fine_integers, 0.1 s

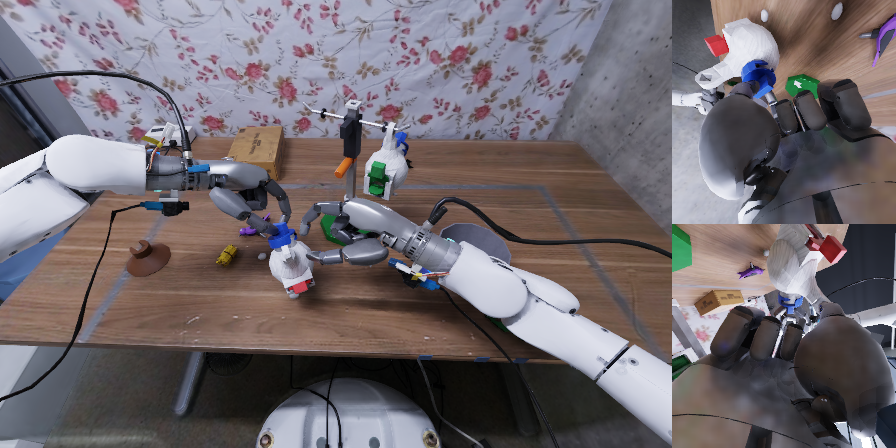R 412 74 175, -12 89 -43, -88 -29 -37, 29, tips -40 -141 235, -39 -179 235, -13 -138 139, 5 -143 129, 24 -148 124. L 465 132 156, -43 -51 -75, 89 -38 -25, 11, tips -51 157 221, -51 176 222, -25 148 130, -6 152 122, 12 163 111. Camera 111 24 538, 69 1 -73, 0 -100 -1
41229,7439,17482,-18463,10362,7958,2935,-4044,-14097,23549,-3919,-17890,23511,-1278,-13831,13922,505,-14338,12927,2419,-14842,12353,46496,13237,15602,22567,16404,-10287,1051,-5147,15749,22074,-5135,17630,22188,-2487,14776,12997,-578,15220,12229,1250,16275,11099

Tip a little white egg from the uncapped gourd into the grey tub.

41226,7452,17479,-18469,10353,7962,3328,-4004,-14183,23524,-3894,-17816,23488,-1281,-13836,13915,504,-14340,12925,2419,-14842,12353,46476,13219,15630,22571,16364,-10302,0,-5149,15742,22078,-5122,17601,22176,-2487,14777,12997,-577,15220,12230,1250,16276,11099
